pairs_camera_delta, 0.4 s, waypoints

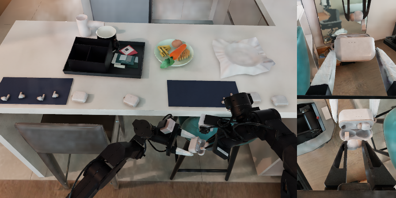R 200 153 744, -44 42 80, 36 -73 58, 23. L 156 164 796, 93 23 -27, -35 74 -57, 59. Camera 751, 2 -61 -79

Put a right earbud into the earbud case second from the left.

R: position x=-5 y=+5 z=+3 rotation rx=-0.5 ry=-0.2 rz=-0.7 grip=-23 | L: position x=+0 y=+0 z=+0 rotation rx=-0.1 ry=+0.0 rz=+0.0 grip=-40
